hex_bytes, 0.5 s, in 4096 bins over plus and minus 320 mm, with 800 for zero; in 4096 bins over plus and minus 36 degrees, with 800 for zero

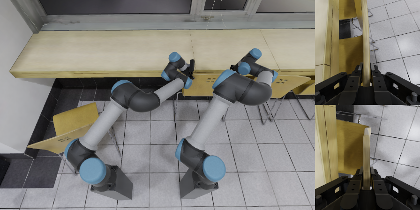R 575 1023 929, -23 96 17, 13 20 -97, 11. L 280 1024 931, 60 80 9, -14 21 -97, 12. Camera 1090, 0 84 54, 100 1 0

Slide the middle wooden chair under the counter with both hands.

7FF8007F980080080067F8007FF7F68117F97E2637
